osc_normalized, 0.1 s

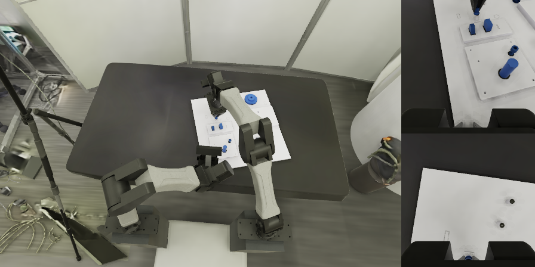R 478 -61 41, 35 13 -93, 35 -94 0, 9. L 229 -31 19, 74 -4 -67, -4 -100 1, 15. Camera -95 -15 934, 47 2 -88, 5 -100 0

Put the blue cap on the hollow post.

[0.002, -0.001, -0.001, 0.000, 0.000, 0.000, 1.00, 0.000, 0.000, -0.004, 0.000, 0.000, 0.000, 0.61]
